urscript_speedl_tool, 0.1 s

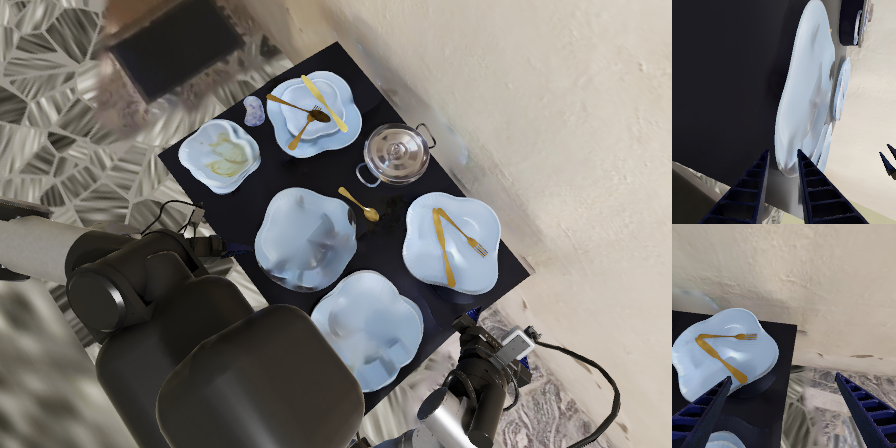R 338 880 9, 54 59 61, 73 4 -68, 103. L -231 1061 203, 85 50 17, 49 -87 9, 30. Camera 1098, 0 97 25, 100 0 0

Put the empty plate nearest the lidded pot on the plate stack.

speedl(in_tool([0.000, 0.000, 0.000, 0.00, 0.00, 0.00]), a=5) # right
rq_move(0) # right
speedl(in_tool([0.004, -0.019, 0.026, 0.00, 0.00, 0.00]), a=5) # left
rq_move(180) # left
